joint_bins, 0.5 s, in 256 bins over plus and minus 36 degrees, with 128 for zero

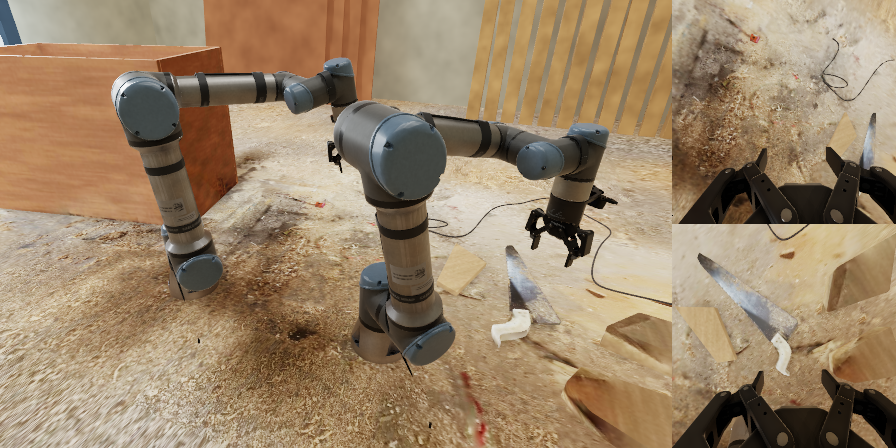R joints -131 -77 -114 -79 90 -6, 207 -662 241, 0 0 -100, -59 -81 0, 87. L joints -127 -85 -98 -74 92 -65, 339 -100 339, 21 -11 -97, 46 -87 20, 88. Camera -758 -504 791, 80 34 -48, 39 -92 0

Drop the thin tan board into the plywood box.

128 128 128 128 128 128 254 96 67 164 136 125 149 255
